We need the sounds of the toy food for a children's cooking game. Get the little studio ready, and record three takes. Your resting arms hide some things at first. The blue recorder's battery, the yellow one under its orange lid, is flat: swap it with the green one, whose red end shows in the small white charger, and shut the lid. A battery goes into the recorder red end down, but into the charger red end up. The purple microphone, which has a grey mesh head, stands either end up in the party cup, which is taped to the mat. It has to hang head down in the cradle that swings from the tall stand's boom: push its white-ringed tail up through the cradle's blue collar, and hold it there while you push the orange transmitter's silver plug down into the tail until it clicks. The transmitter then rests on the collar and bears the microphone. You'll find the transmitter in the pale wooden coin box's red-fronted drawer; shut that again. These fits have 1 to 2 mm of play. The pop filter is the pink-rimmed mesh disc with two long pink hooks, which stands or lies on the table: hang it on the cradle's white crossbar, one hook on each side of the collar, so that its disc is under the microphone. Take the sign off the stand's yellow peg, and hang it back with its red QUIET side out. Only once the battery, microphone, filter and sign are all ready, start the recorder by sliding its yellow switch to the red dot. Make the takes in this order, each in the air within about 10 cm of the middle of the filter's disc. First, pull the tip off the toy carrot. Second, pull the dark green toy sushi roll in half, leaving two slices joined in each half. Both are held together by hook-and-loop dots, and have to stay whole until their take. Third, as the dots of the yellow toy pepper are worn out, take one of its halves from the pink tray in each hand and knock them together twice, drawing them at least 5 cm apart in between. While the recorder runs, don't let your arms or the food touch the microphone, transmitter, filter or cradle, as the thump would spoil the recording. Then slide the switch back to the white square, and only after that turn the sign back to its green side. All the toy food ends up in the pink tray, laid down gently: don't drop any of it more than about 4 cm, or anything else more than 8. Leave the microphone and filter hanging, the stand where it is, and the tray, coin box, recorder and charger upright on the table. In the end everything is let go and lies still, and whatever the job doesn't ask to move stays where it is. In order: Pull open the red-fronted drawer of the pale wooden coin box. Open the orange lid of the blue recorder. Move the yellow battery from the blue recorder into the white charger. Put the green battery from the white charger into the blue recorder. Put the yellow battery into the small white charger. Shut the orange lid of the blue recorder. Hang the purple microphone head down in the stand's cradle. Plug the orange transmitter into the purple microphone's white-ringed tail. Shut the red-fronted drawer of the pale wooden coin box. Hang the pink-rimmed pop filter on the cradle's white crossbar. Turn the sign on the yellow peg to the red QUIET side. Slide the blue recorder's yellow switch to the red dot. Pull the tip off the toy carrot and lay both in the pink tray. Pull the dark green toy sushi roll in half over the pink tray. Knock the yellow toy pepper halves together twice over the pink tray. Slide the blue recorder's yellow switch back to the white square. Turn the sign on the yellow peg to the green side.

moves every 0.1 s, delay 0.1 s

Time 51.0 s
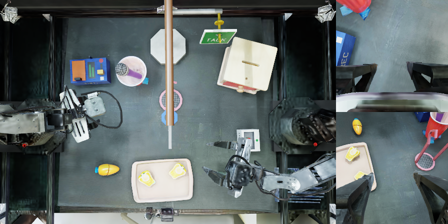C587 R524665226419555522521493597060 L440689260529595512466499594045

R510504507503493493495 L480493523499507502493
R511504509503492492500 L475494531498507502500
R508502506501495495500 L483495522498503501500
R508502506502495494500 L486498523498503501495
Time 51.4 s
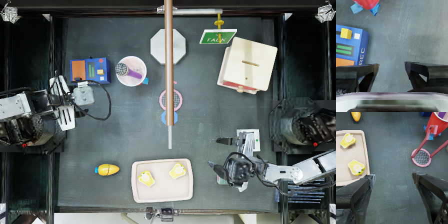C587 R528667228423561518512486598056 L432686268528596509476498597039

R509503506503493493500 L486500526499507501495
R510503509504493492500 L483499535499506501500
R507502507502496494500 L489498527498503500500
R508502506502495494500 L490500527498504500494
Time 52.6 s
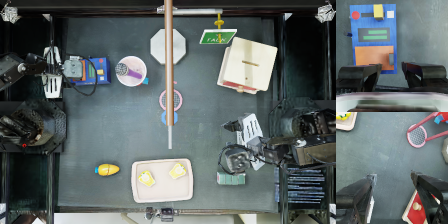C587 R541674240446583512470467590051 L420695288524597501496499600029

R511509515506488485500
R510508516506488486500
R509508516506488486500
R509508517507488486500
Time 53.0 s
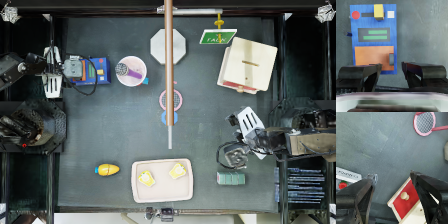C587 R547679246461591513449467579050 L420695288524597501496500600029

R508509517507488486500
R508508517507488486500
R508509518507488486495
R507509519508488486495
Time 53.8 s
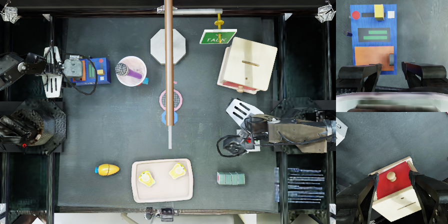C587 R557687260491596525417479551045 L420696289525597501495500600029

R514515519508487484500
R513514519508487484500
R512514518508487484495
R511514517507488486495
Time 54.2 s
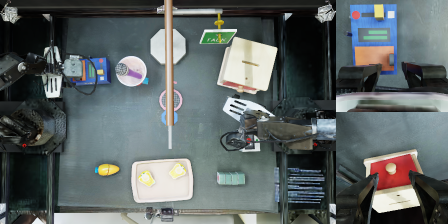C587 R561692268504594535407491535044 L420696289525597501495500600029

R508511512505491490500
R505510509502495495500
R502510507
R502510507
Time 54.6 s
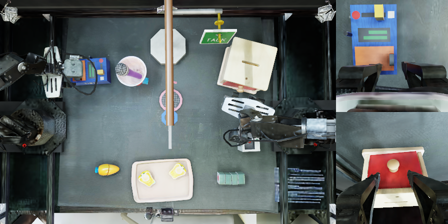C587 R564696272510591541404499526041 L420696289525597501495500600029

R501509505
R502508504
R502507504
R502507504
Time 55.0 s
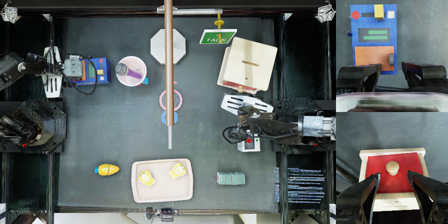C587 R564698274510591541403499526041 L420696289525597501495500600029

R501506504
R501506503500499500500
R502505501
R501503500
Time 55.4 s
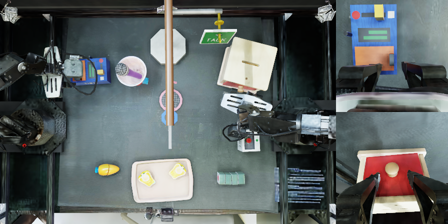C587 R564700276509591541403498525041 L420696289525597501495500600029

R501502499
R502501499
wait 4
L500505498499500501500
L501509496
R503506501500500499500 L501511496
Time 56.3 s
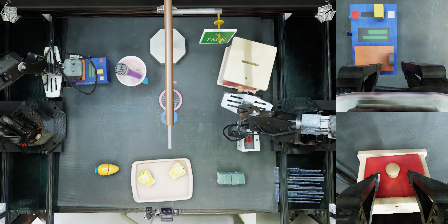C587 R564700275510591541403499525041 L420696289525597501495500600029

R506513503500500498500 L501511495
R504513505 L503508497
R501510507500500500500 L505505499499500499500
R500506505 L504503499
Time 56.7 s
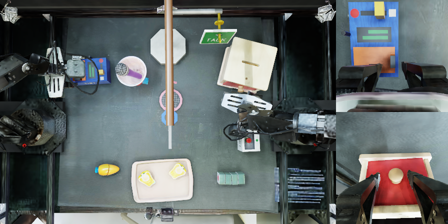C587 R566704276511591541403500525041 L421699289524597501494500600029

R500503503 L502502498
L501502498
L501501498
L501501498
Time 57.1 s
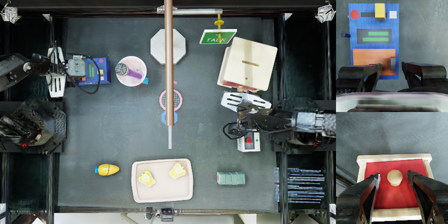C587 R565705277510591541403499525041 L421699289525597501494501600029

L501501498
R501500501500501500494 L500501498500501501494
R501500501500500500494 L500501498500501501494
R500500500500500500487 L500501498500500500487
R500500500500500500487 L500501498500500500487
R500500500500500500487 L500500499500500500489
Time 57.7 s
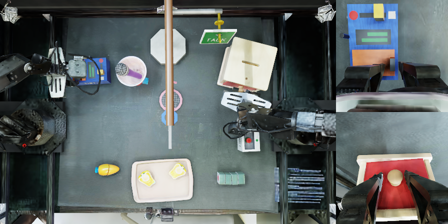C587 R565705277510591541403499525028 L421699289525597501495501600016

R500500500500500500487 L500500499500500500492
R500500500500500500487 L500500500500500500494
R500500500500500500494 L500500500500500500495
R500500500500500500494 L500500500500500500495
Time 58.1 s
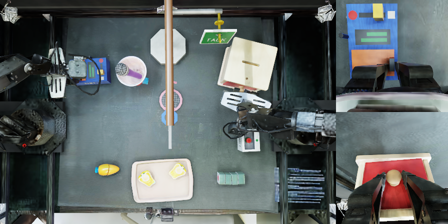C587 R565705277510591541403499525022 L421699289525597500495501600008

R500500500500500500494 L500500500500500500495
R495501491500500501504 L501493504493500499504
R490502481 L503486508486500499500
R486502468 L503483510481500498500
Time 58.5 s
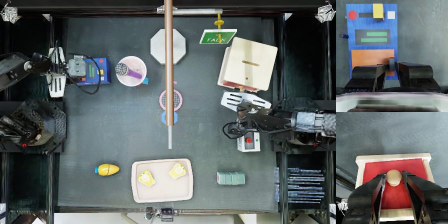C587 R565705276510590541403499526022 L421699289525597496495506600008

R484502460 L502484510480500498500
R486502466499499502500 L502487509486499498500
R487502466 L502488510487499498500
R487502467 L501489509486499498500
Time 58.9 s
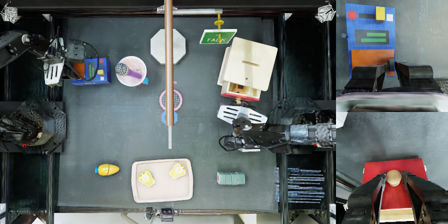C587 R562706266511590542404499527022 L421695290525593473495528596008

R488501467 L501489510487499497500
R491500471 L502490510488499497500
R494500476499498500500 L501491510489499498500
R496500479 L501492510490499498500
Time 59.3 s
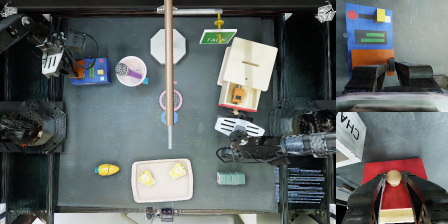C587 R560706256510590542404499527022 L421692291525587458495545589008

R497499482 L501493510492499498500
R498499486 L501494508495499498500
R497499491 L501494509494499498500
R498500494 L501494510492499498500
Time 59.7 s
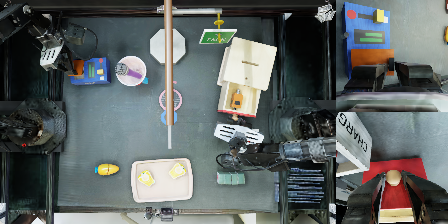C587 R560706252510590542403499526022 L421690292526581448495555583008

R497500495 L501493511491499497500
R497500495 L501493511491499497500
R497500495 L501495509495499498500
R498500497 L500495508491499498500
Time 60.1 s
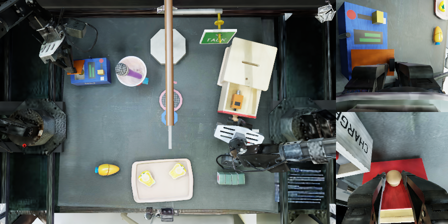C587 R560706251510590541403499526022 L421689294526574438495565576008

R499499498 L499494509485498498500
L499495508488498498500
L500497506494499498500
L500498504498499499500
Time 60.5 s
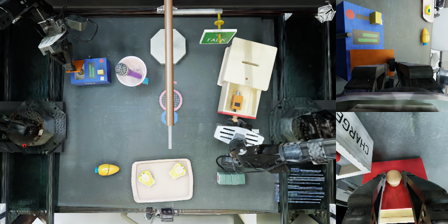C587 R560706251510591541403499526022 L421687295527564428496576565008

L500498504
L500498504
L500499504501499499517
L500498503501499499517
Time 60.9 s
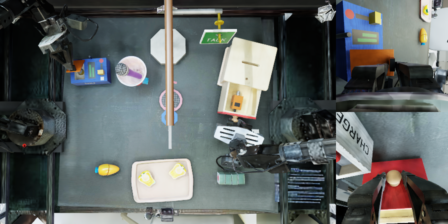C587 R560706251510591541403499526022 L421687295527563427496577564011

L499498503501499499511
L499498501
L500498500
L500498499
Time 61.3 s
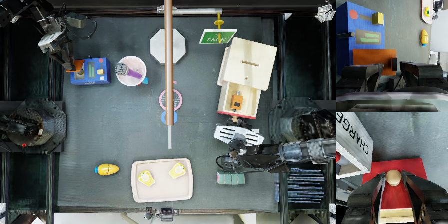C587 R560706251510591541403499526022 L421688296529563428495576565024

L500498499
hold
hold
hold
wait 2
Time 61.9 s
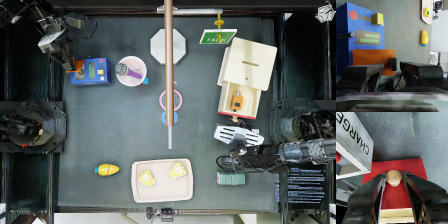C587 R560706251510591541403499526022 L421687296529563428495576565024

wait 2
R499500500500500500514 L500504499507500501512
R500500500500500499510 L499508498515500501512
R500501500500500499506 L498511498520501501518
L499513498522501502512
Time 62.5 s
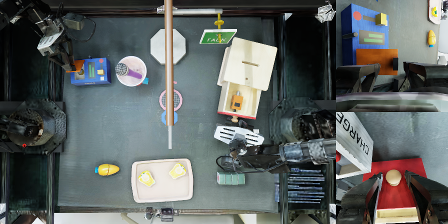C587 R560706251510591541403499526032 L421688297529571436495568573038

L499513498522501502518
L500513499522501502513
R501497498496502506500 L500510500522501502508
R501493496492504513500 L499508500522501503500
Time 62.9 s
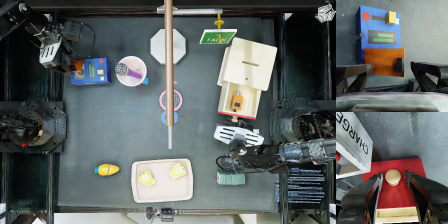C587 R559706250509591540403498526032 L421692297528586458495545589058

R501490496490505518500 L499506500521500503500
R501490497489507519500 L499505501521500502500
R501491497489507519500 L500498510519500502500
R500491497489508519500 L501491519516500501500
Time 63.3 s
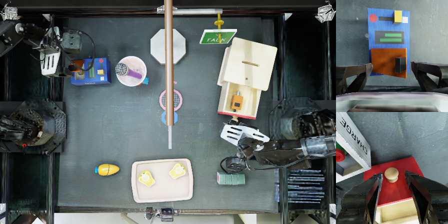C587 R558702248491595529406482530032 L421692298526595483495519598059

R498492496488508519500 L500491524511499501500
R496492496488508518500 L499493528508499502500
R493492496488508518500 L499494535509499502500
R492492495488509518500 L498496538509498502500
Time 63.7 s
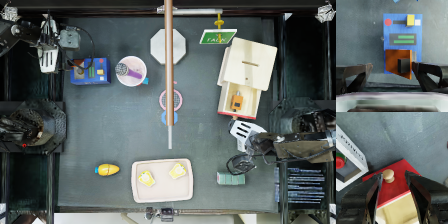C587 R556698246470594517415466541032 L421688305526597496497505600060

R490493495487509518500 L497502539508498501500
R488493495487509518500 L497508540507499501500
R487494495488509516500 L498493528504498504494
R489495495489508513500 L499476514501498507494
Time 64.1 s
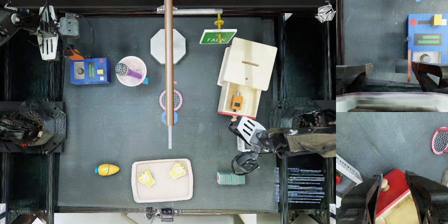C587 R551694243451587507428455553032 L420687317525597505496496600059

R491496496490506511500 L501467505499499509493
R490496497490506511500 L503478487498500509487
R490495497491506511500 L503490472498500510487
R490495497491507510500 L502498463497500510493
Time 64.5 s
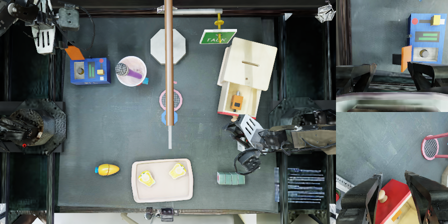C587 R547691241439579501439452562032 L420679316515599504494497600045

R493497498493505507500 L501503469497501508500
R492498498492504507500 L499510469497500508490
R491497497491506509500 L499516467497499509494
R489496497490507510500 L501519462496500510494
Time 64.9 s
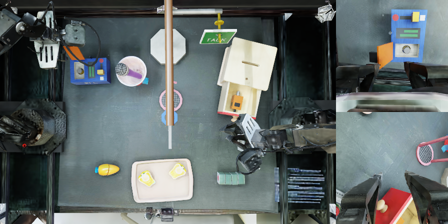C587 R544689239431572497447452570032 L420679305506600501494499600035

R488496495490505509500 L500529474497501508500
R488497495490504509500 L499538486498500505500
R488498496489505508500 L498545495499499503500
R492500498492505506500 L498536498
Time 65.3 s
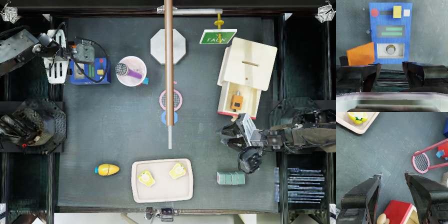C587 R539686237422562493456454577032 L421688296499600499495501600031

R488498497489506508500 L500533500
R482495496486508511500 L501534502501500501500
R475491496484509513500 L500526501
R472490496482510514500 L500515500
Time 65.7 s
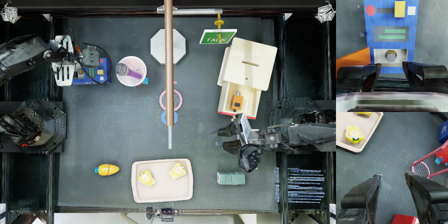C587 R533683235415551490466460585032 L421698297500600499495501600031

R469489495482509515500 L499508498
R466489494482509515500 L499507498
R463490496482509516500 L499506498
R462491498483509516500 L499506498
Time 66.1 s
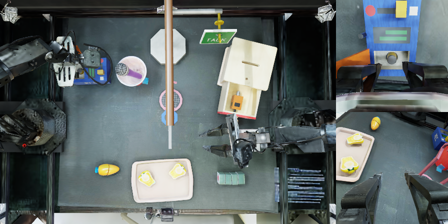C587 R523679233406534491482474595032 L421699297500600500495500600031

R474493499489506511500 L499504499
R478495500491505510505 L500502500
R478497500491505510505 L500502500
R478497500491505511500
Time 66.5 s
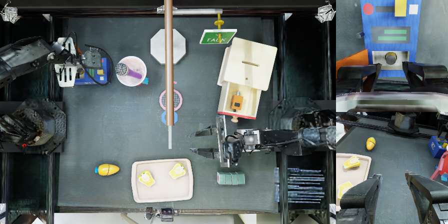C587 R513677233402520495492485599035 L421700297499600499495501600031

R484498500493504508500
R487498500494503507500
R488497500495503507500
R490498500495503506500
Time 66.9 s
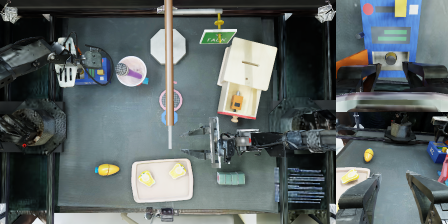C587 R507677233401510498497492600037 L421700297499600499495501600031

R492497500495503506500
R493497500496502505500
R493498501497502505500
R493498501497502505500
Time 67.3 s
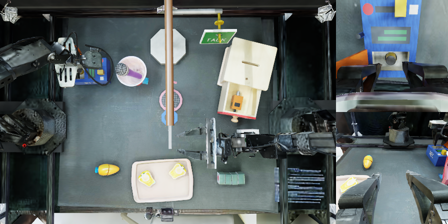C587 R504676233400505501500495600037 L421700297499600499495501600031

R494498500496502505500
R496498500497501504500
R498498500
hold
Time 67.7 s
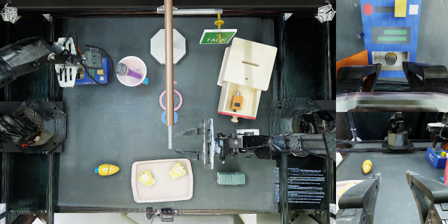C587 R503676233400501502502498600037 L421700297499600499495501600031

hold
hold
hold
hold
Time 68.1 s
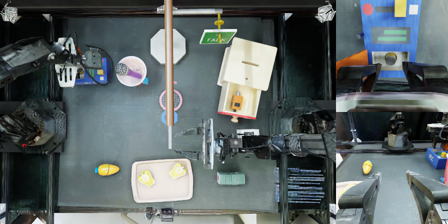C587 R502676233400500502502498600037 L421700297499600499495501600031

hold
hold
hold
L497510499499500501500
L497519498498501501500
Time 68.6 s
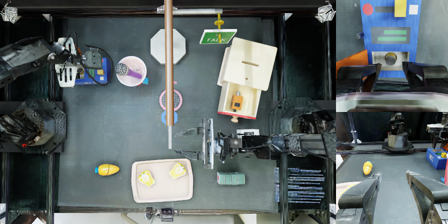C587 R502676233400499502502499600037 L421701296498600499495501600031

L498518499499501500500
L500512502
L501506502
L499503501
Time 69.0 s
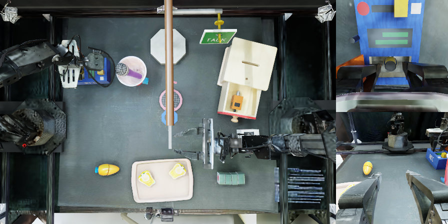C587 R502676233400499502502499600037 L421706297498600499496501600031

L498502500
L498501500
L498501500
L498501500
L498501500500500500494
L498501500500500500494
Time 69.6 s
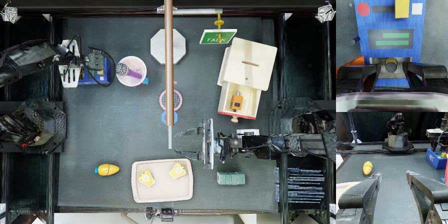C587 R502676233400499502502499600037 L421706297499600499497501600030

L499500500500500500487
L499500499500500500487
L499500500500500500488
L499500500500500500490
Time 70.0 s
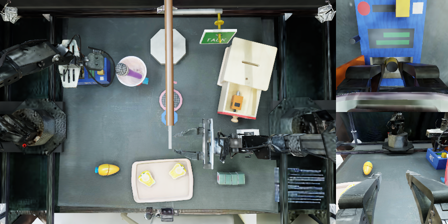C587 R502676233400499502502499600037 L421706297499600499497501600018

L499500499500500500494
L500500499500500500494
L502492503501500499494
L506482507503500498504
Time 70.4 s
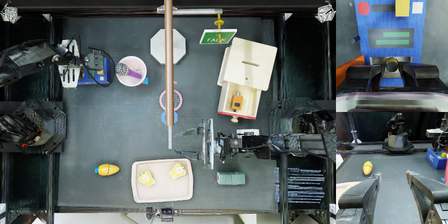C587 R502676233400499502502499600037 L421706297499600499497501600017

L506479506503500498500
L505479506503500498500
L505480506503500498500
L505480506
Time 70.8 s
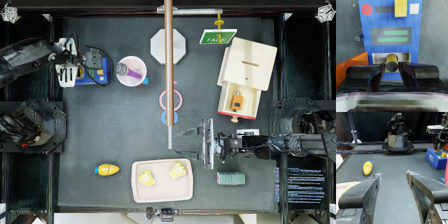C587 R502676233400499502502499600037 L421701297499600499497501600017

L505480505
L505480505
L506476505
L506472505
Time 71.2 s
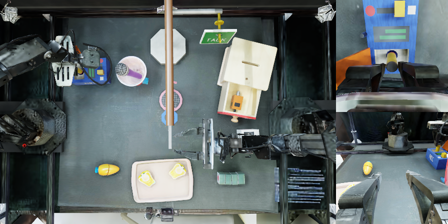C587 R502676233400499502502499600037 L421696297499600500497500600017

L511476497505501493500
L515482488509501488500
L523485483512502484500
L526488481513504482500
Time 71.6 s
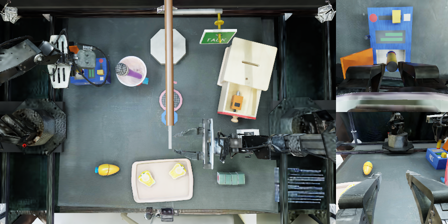C587 R502676233400499502502499600037 L423690295507600506496494600017

L529487482512504480500
L529487482511504479500
L530486481510504479500
L531486479509504478500
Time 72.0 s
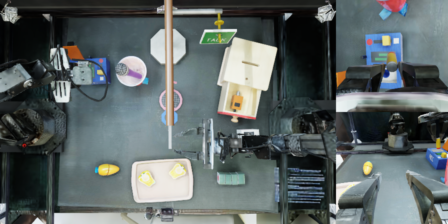C587 R502676233400499502502499600037 L432686288530594519498481598017

L532486478507504478500
L533485477506505477500
L534485475503505477500
L535485474502505477500
